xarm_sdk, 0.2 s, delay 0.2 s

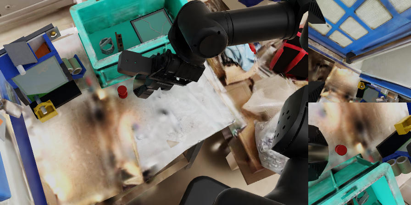R 406 -323 79, 42 4 -90, 37 -92 13, 29. L 265 227 540, 56 -11 -82, -18 -98 1, 108. Camera 178 19 1032, 16 -31 -94, -88 -47 0
right.set_servo_cartesian([405.7, -323.3, 79.0, 171.7, -23.9, 25.6])
right.set_gripper_position(229)
left.set_servo_cartesian([265.0, 227.4, 539.9, 179.2, -34.9, -9.6])
left.set_gripper_position(850)

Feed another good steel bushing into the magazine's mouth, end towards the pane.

right.set_servo_cartesian([475.8, -264.8, 149.5, 178.3, -22.1, 8.0])
right.set_gripper_position(0)
